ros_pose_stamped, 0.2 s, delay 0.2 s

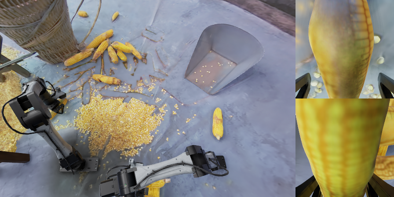R -123 41 124, -15 -5 -99, -13 -99 7, 57. L 333 566 18, -8 4 -100, -47 -88 0, 97. Camera -114 -7 930, 50 -2 -87, -2 -100 1
right_pose: {position: {x: -0.1230, y: 0.0406, z: 0.1238}, orientation: {x: 0.995, y: -0.065, z: -0.075, w: 0.031}}
right_gripper: {position: 0.0570}
left_pose: {position: {x: 0.3334, y: 0.5660, z: 0.0175}, orientation: {x: -0.969, y: 0.242, z: 0.044, w: 0.011}}
left_gripper: {position: 0.0972}

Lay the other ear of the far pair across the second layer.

right_pose: {position: {x: -0.1227, y: 0.0367, z: 0.1226}, orientation: {x: 0.995, y: -0.065, z: -0.072, w: 0.039}}
right_gripper: {position: 0.0717}
left_pose: {position: {x: 0.3321, y: 0.5639, z: 0.0170}, orientation: {x: -0.969, y: 0.242, z: 0.046, w: 0.009}}
left_gripper: {position: 0.0555}
